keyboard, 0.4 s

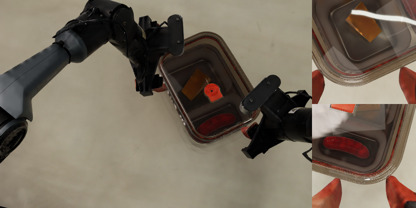R 202 771 212, -28 92 28, 72 1 69, 52. L 7 780 334, 38 93 -1, 2 -2 -100, 85. Camera 887, 0 95 31, 100 0 0

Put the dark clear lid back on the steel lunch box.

R> a5 f26 s2 q1 x1 L> d4 f20 s9 e1 l1 x2
